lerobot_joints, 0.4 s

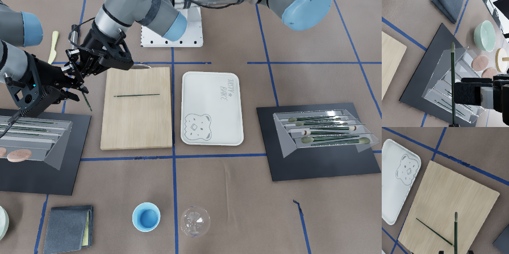R joints 57 -67 103 -82 150 27, 483 -257 229, -20 39 -90, 42 -80 -43, 32. L joints -21 -155 -72 -130 -91 252, 429 -269 220, 31 -62 -72, 32 -64 69, 3. Camera 847 -13 808, -40 8 -91, 6 100 6
{"right_j1.pos": 56.5, "right_j2.pos": -66.5, "right_j3.pos": 102.7, "right_j4.pos": -82.4, "right_j5.pos": 149.6, "right_j6.pos": 27.0, "right_grip.pos": 36, "left_j1.pos": -20.9, "left_j2.pos": -155.0, "left_j3.pos": -72.4, "left_j4.pos": -129.8, "left_j5.pos": -90.6, "left_j6.pos": 252.2, "left_grip.pos": 3}

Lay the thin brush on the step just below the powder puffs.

{"right_j1.pos": 56.5, "right_j2.pos": -66.5, "right_j3.pos": 102.7, "right_j4.pos": -82.4, "right_j5.pos": 149.6, "right_j6.pos": 27.0, "right_grip.pos": 35, "left_j1.pos": -21.0, "left_j2.pos": -154.9, "left_j3.pos": -72.5, "left_j4.pos": -129.7, "left_j5.pos": -90.7, "left_j6.pos": 252.2, "left_grip.pos": 0}
